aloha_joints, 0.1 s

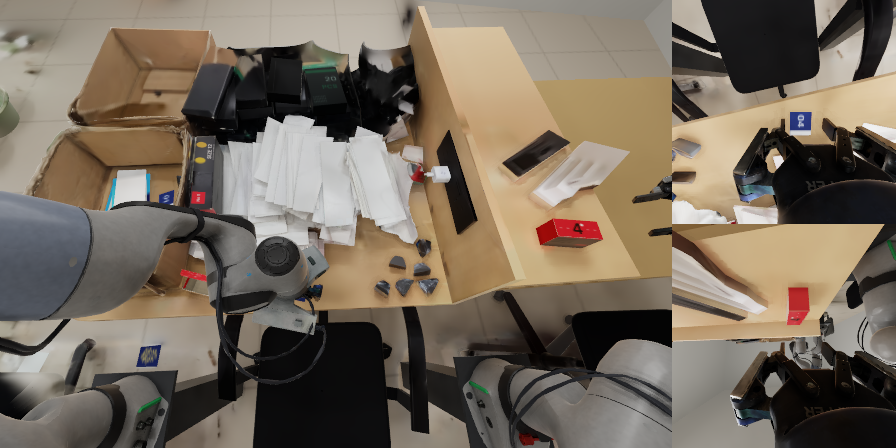R joints -134 73 103 -124 -9 85 -90, 317 -625 348, 5 86 -50, -100 7 3, 66. L joints -23 20 -31 -142 25 156 -63, 250 56 23, -2 1 -100, 21 98 0, 68. Camera 124 -26 793, 40 -4 -92, -4 -100 3
[-0.397, 0.341, -0.536, -2.472, 0.430, 2.730, -1.095, 0.77, -2.345, 1.278, 1.792, -2.161, -0.154, 1.481, -1.569, 0.75]

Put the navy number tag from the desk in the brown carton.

[-0.412, 0.340, -0.525, -2.458, 0.434, 2.725, -1.104, 0.77, -2.345, 1.282, 1.792, -2.161, -0.154, 1.481, -1.569, 0.75]
